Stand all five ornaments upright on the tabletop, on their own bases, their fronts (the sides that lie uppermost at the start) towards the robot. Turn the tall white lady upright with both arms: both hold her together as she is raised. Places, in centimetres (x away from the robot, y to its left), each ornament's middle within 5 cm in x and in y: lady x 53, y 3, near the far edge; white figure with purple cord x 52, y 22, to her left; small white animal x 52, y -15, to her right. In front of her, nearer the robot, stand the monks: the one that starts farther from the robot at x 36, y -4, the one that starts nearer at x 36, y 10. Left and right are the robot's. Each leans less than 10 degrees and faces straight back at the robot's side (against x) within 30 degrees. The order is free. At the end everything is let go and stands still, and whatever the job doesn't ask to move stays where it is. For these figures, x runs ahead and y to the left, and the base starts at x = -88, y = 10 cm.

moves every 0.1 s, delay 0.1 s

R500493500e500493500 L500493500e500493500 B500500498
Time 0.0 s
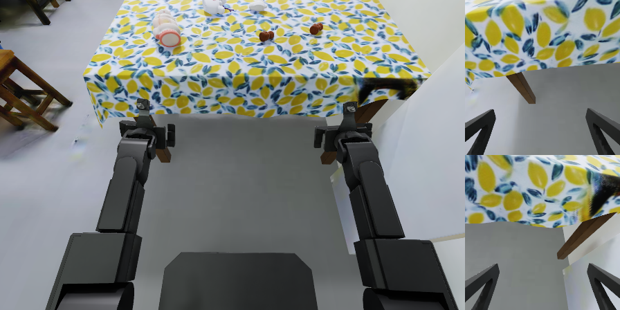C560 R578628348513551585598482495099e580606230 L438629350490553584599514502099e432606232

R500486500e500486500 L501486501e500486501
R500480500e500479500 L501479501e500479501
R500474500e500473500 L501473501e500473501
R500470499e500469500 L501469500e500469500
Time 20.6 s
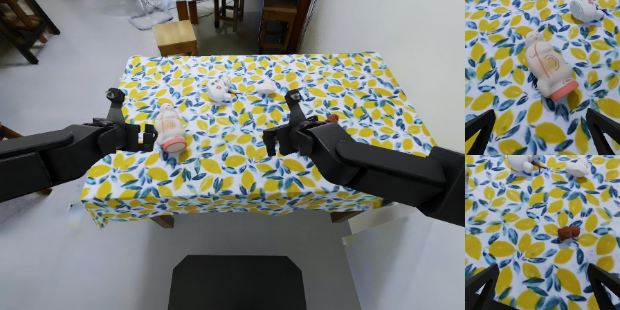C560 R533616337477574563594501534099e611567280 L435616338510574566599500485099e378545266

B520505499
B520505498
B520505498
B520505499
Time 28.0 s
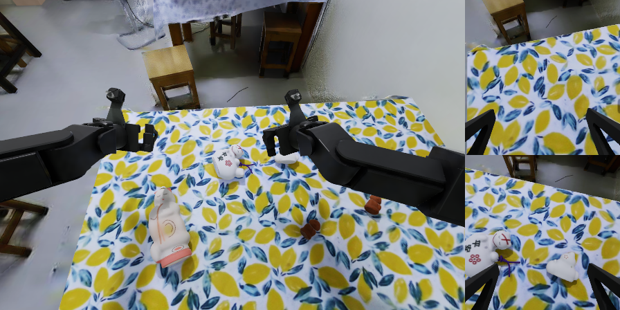C560 R534613336477574563594501533099e611564279 L436613337511574566599500485099e379542266

B516510497
B517511497
B517511497
B517511497
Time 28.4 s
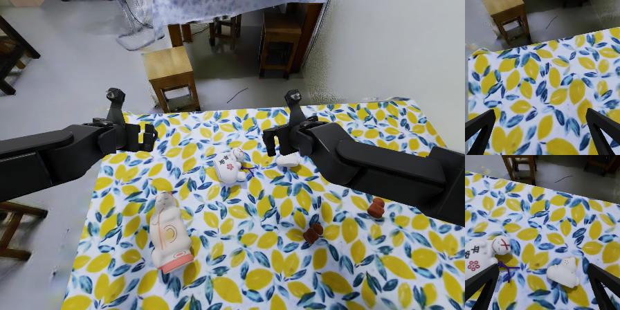C560 R532617335477574563594501533099e610569277 L435617336511574566599500485099e377546264

B513509498
B509506499
B505504500
hold
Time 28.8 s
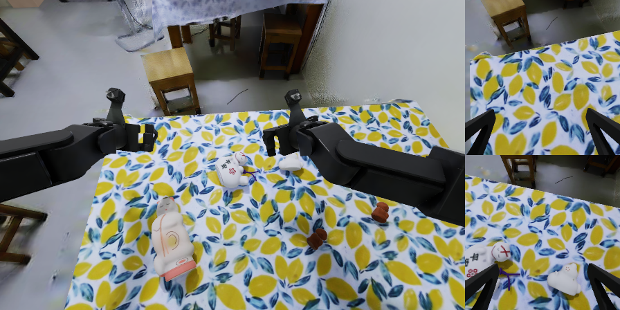C560 R532617337477574563594501534099e610569279 L435617338510574566599500485099e378546266

hold
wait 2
R494503493498500500500
R488507487497501500500
R477513477495501500500
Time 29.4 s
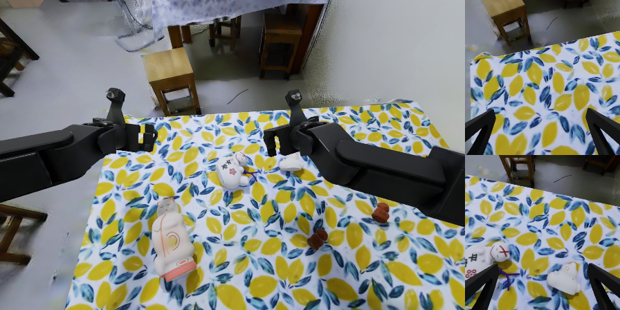C560 R533618337479575562595500532099e609569280 L435617338510574566599500485099e378546266

R468515471493499501500
R466519466491499502500
R478512477495500501500
R478512478496499501500
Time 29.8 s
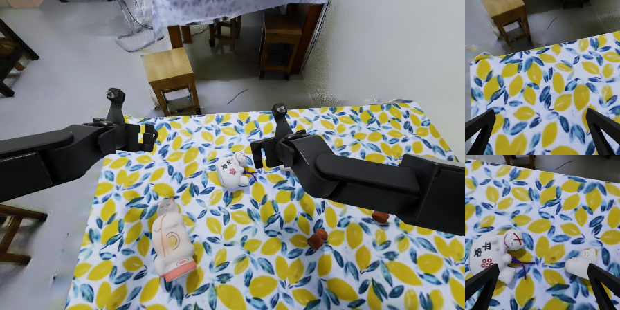C560 R524623328480580556596503529099e602574281 L435617338510574566599500485099e378546266

R477514474494500501500
R470519468492500501500
R477514476494500501500
R479513478495500501500
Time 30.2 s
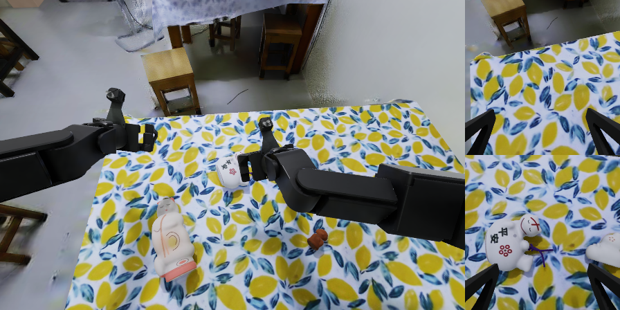C560 R516628320480584551596506528099e595580282 L435617338510574566599500485099e378546266

R483515479494502500500
R478518474493501500500
R480515478494500500500
R489510487497500499500
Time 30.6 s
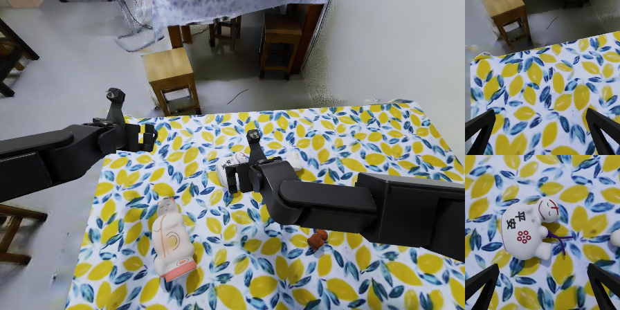C560 R509632313480587545596509525099e588584281 L435617338510574566599500485099e378546266

R493509491498501499500
R492510491
R490512490497500500500
R492510491
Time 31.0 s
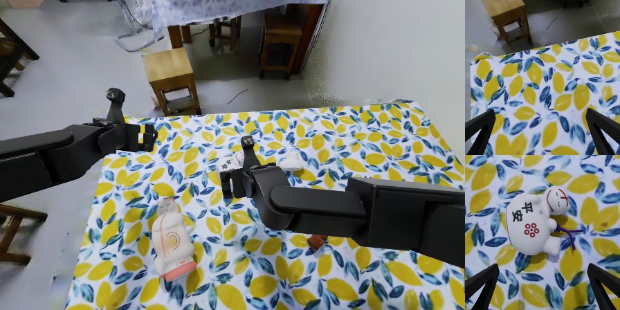C560 R507635310481588543597509524099e585586280 L435617338510574566599500485099e378546266

R494508493498501500500
R495506494
R495507497
R496508499
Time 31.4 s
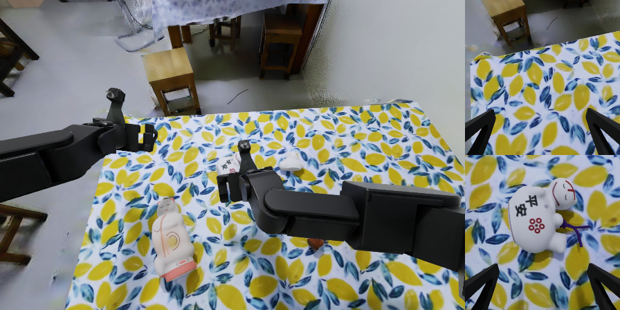C560 R505638309481589542597509523099e583588279 L435617338510574566599500485099e378546266

R497509500e496507491
R497507498e497507491
R498504498
R498502498
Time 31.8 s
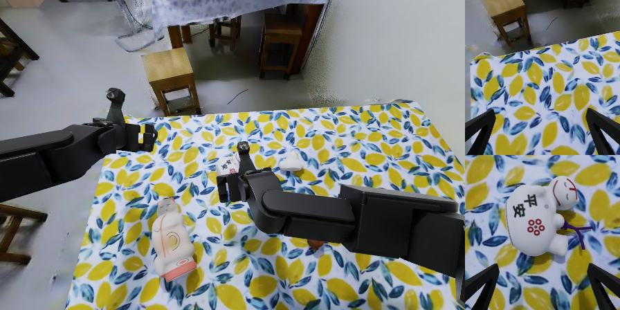C560 R505640309482589542597509523099e582590278 L435617338510574566599500485099e378546266

R497500499
R498501498
R498501498
R498501498
hold
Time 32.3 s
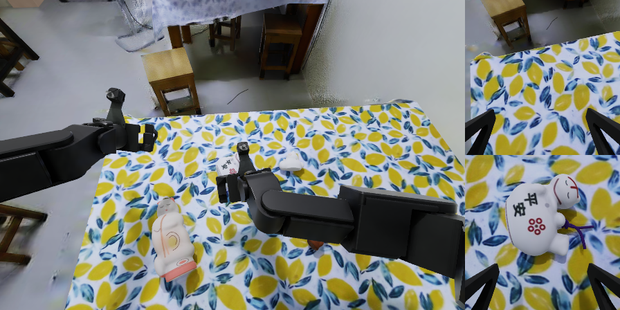C560 R505640309482589541597510523099e582590277 L435617338510574566599500485099e378546266

hold
hold
hold
R497509505
R495519510
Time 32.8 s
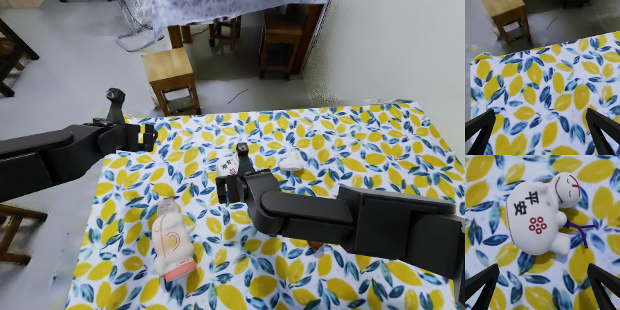C560 R504641309481589541597510523099e581591277 L435617338510574566599500485099e378546266

R496528512
R497530511498502498500
R500524509498502498500
R499517507
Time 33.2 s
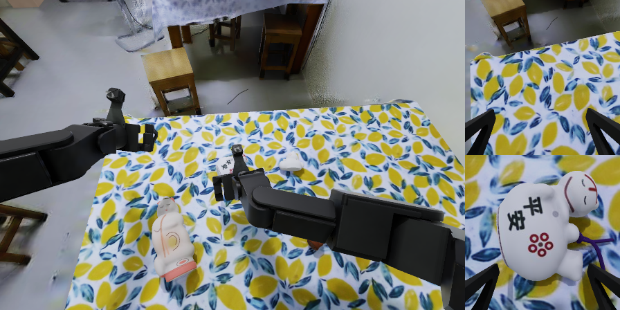C560 R501650314481589542597509524099e578593275 L435617338510574566599500485099e378546266

R501510504
R501506501
R500502499
hold
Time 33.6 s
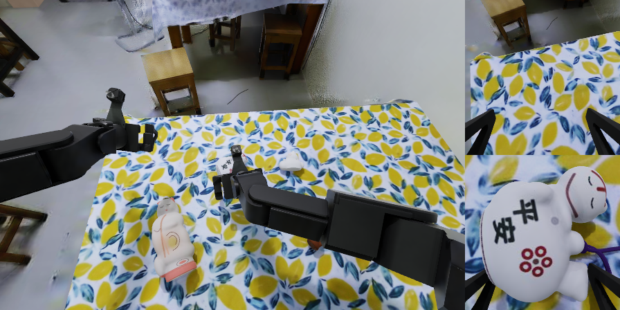C560 R501654316482589542597508523099e576594274 L435617338510574566599500485099e378546266

hold
hold
R500499500500500500460
R500499500500500500460
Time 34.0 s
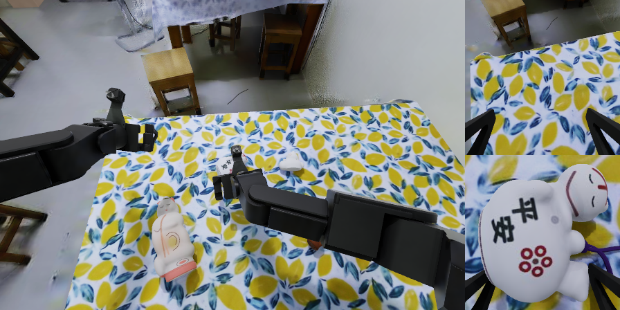C560 R501654315482589541597509523093e576594274 L435617338510574566599500485099e378546266

R500499500500500500460
R500499500500500500460
R500499500500500500460
hold
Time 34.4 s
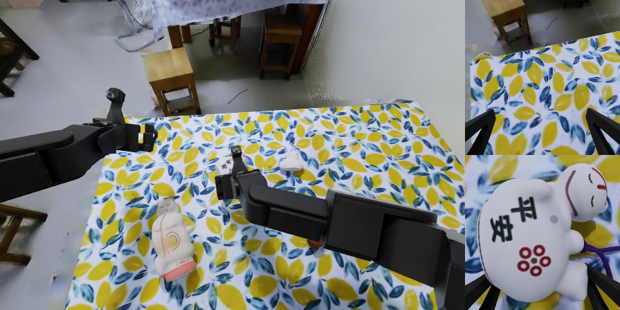C560 R501654315482589541597509523087e576594274 L435617338510574566599500485099e378546266

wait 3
R500494500
R500489500
R499480504
R499473508
R499467518503499501490
R501465526504499502490
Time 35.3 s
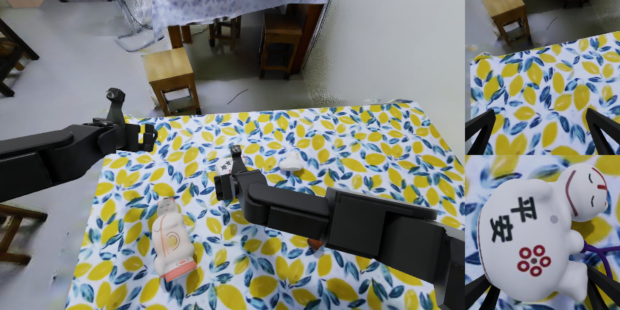C560 R501651314483591537597509522087e576593276 L435617338510574566599500485099e378546266

R503476520504499501490
R505485513503500500490
R504492506
R503491506
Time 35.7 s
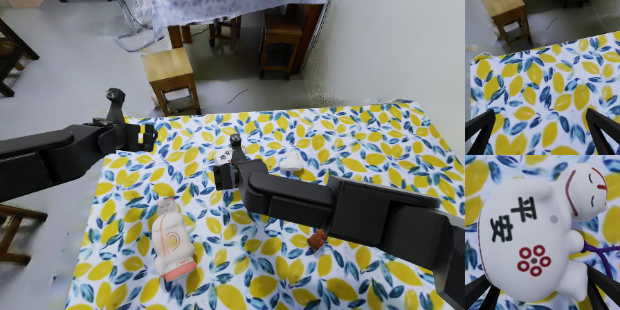C560 R500645318482591539597510522087e577590280 L435617338510574566599500485099e378546266

R503491506
R503491506
R503493506
R502495504
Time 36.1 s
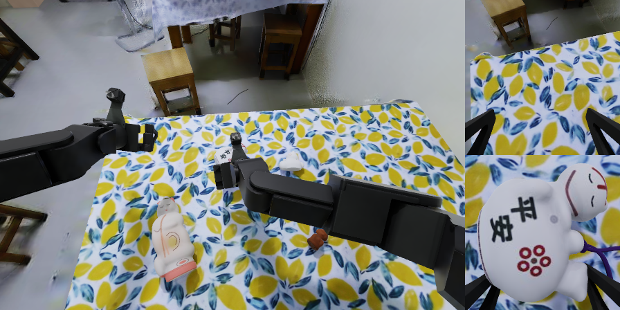C560 R501644319482590539597510523087e577589280 L435617338510574566599500485099e378546266

R501497501
R500498500
R501498501
hold
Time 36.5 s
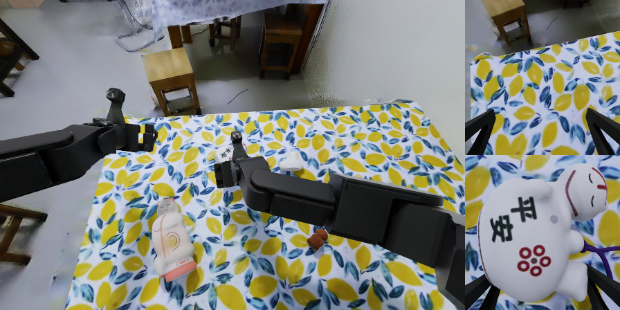C560 R501644320482590540597510523087e577589280 L435617338510574566599500485099e378546266

hold
hold
hold
R500498501503498499490 L504498501499503500500
R500498503505497498490 L508497502497506501500
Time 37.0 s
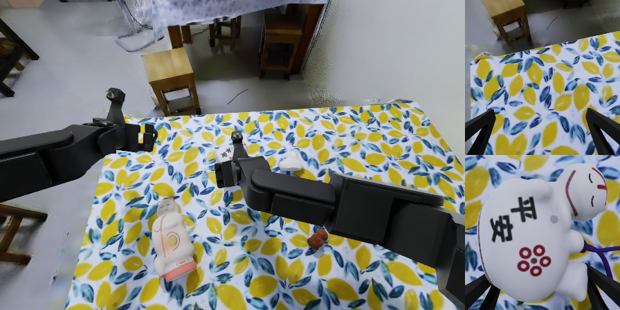C560 R501644320482590540597509523087e578589281 L435617338511574566599499484099e378546266

R502498505509494494490 L514496505495510502500
R503498507513492492490 L520494507495514503500
R503499508514491491490 L519495509494516504500
R505501509513491490490 L522497509493516504500
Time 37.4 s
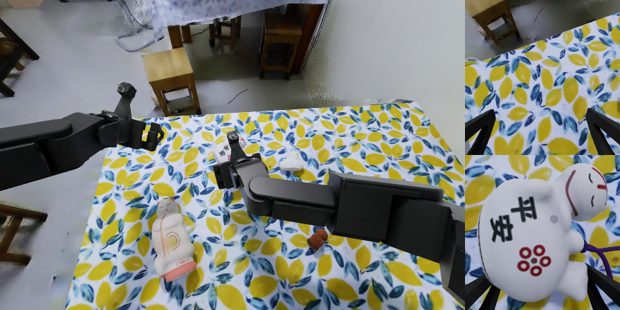C560 R501642322484584552595498532087e577587283 L442615338520580557595500468099e379543269

R505502510513491490490 L521496510494516504500
R507501512514492490490 L521496509494516504500
R508501511514492490490 L520496511494515504491
R507501511514492489490 L521496511494515504491
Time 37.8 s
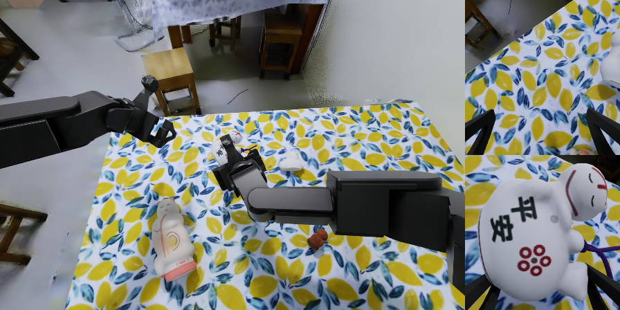C560 R502640326486574566589480542087e576584286 L452613339529586542583499445097e382540276

R508501513514492489490 L521497511494516504489
R507500514514492490490 L521497511493516504495
R507499514514492490490 L520497512493515505491
R507499514514492489490 L521496512494515504494
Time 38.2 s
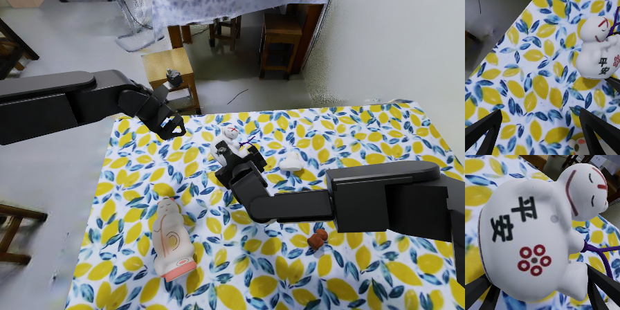C560 R502639330485561578579460547087e575582289 L461612341533591526567497425083e388538285

R507498515515492489490 L521496511494515503500
R507498515515492490490 L520497511493514504500
R506497515514492490490 L520497513493514505500
R506497515514493490490 L522496513494515504500
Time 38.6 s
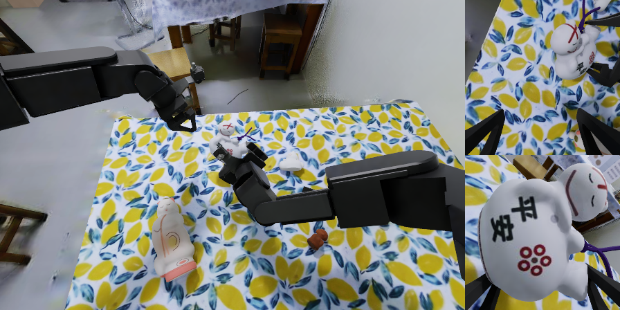C560 R503637334480546587567442546087e574579292 L471610342533594508547491412078e397535295

R506495516515492490490 L521496513494515504500
R505495516516492490490 L520496513493515504500
R505494516515492489490 L521496514493514504500
R504494517515493490490 L520497514494513505500
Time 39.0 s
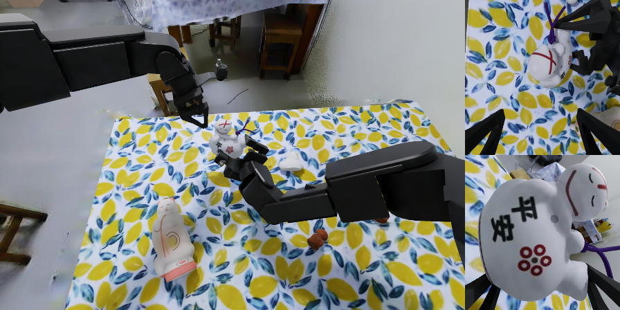C560 R504635339474530592553425540087e573577294 L480608344529595490523483404078e410533304

R503495513510496494490e504502497 L511499511497507504500
R503497511508497494490e505504494 L509499511497505503500
R505497510507498496490 L509498507496508503500
R508503507507498494490 L509498511497507503500
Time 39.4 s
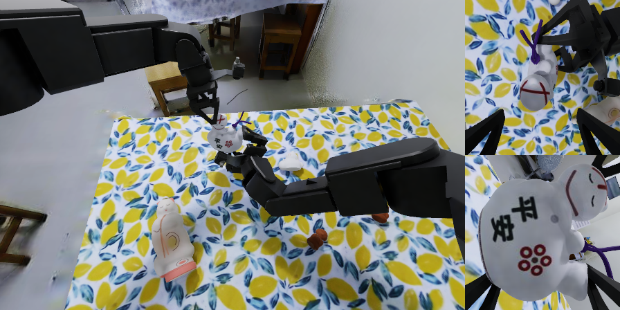C560 R503631344467518593543415532087e573576295 L486607345522595479509477403078e422532310

R507503505505499496490 L511497507498504501500
R505504502503499496490e504505494 L505502506499502502500
R503502503503499497490e505505494 L502504504499502502500
R507501505503501499490 L504505504499502502500
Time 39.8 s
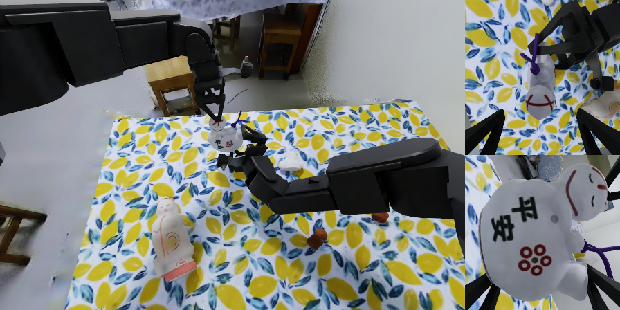C560 R503630345463513592536411527087e574576295 L490607347519595475501474403078e430532313

R507505503 L506504501e514495504
R506505501 L504506500e510495503
R505505500 L498506501
R504504499 L499505502
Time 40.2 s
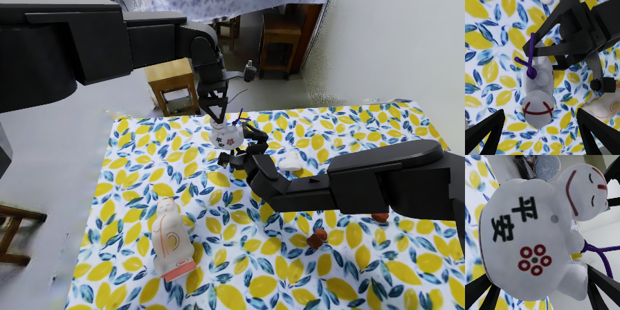C560 R504630346463512592536410526087e575576294 L491609346518595473500473404078e434531314

R504505499 L500503501
R503503499 L500503500
R502501501
R501498501
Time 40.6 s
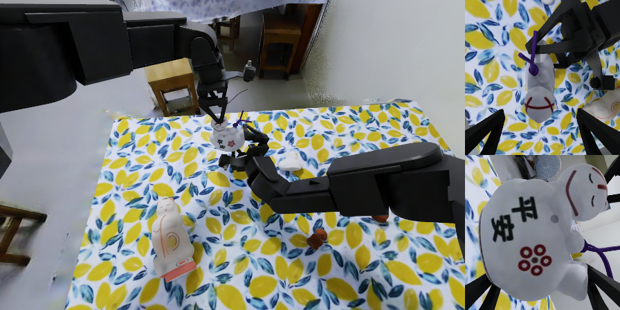C560 R504631346464512592535410526087e575577294 L491609347518595474500473404078e434531314

R501498501
hold
hold
hold
hold
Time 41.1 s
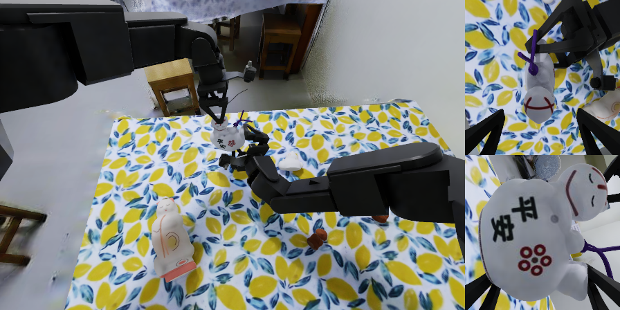C560 R505631346464512593535410525087e575577294 L491609347518595474500473404078e434532314

hold
L499512496500501499500
L498522494501503498500
L499519493499502498500
L502514495
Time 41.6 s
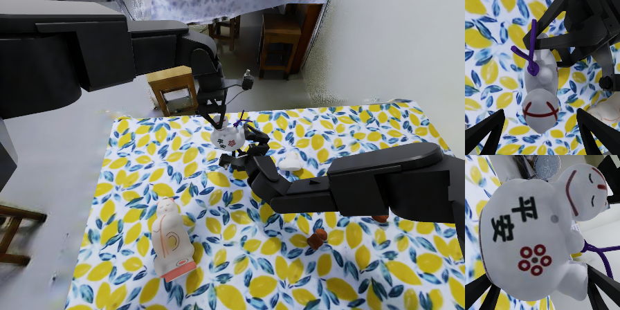C560 R505631346464512593535410525087e575577294 L490616345517595474497474403078e434534314

L503510499
L503510498501500498500
L503511496
L503506497
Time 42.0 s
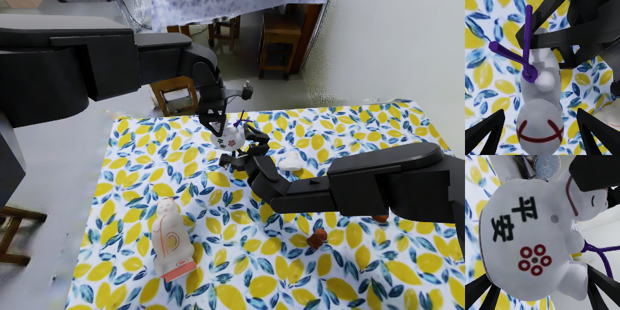C560 R505631346464512593535410525087e575577294 L491621344518595474496475403078e435538313

L502502500
L503502501
L504503499
L504505498
